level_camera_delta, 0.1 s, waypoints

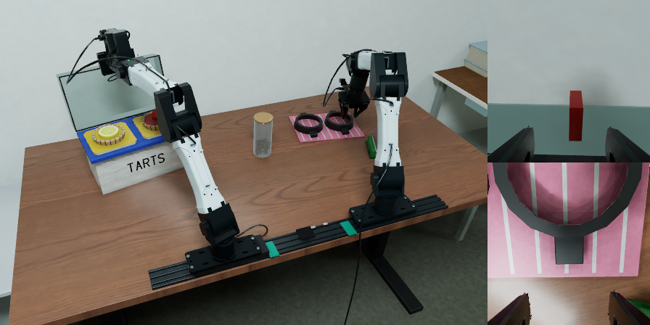R 401 829 1376, -2 99 17, 99 0 15, 48. L -434 564 1289, -50 23 84, 86 0 51, 47. Camera 922, 0 61 79, 100 0 0

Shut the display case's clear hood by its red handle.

R501500500501500500500 L502489501502500501499
